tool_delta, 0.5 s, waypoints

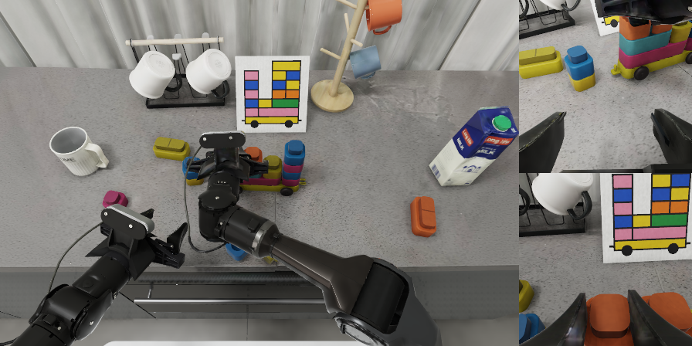R -54 563 425, 4 43 90, 100 -1 -4, 34. L -173 582 266, 34 44 83, 92 2 -39, 64. Camera 697, 1 84 55, 100 -1 0

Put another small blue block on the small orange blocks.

R511553453501475509499 L493570512476508508501
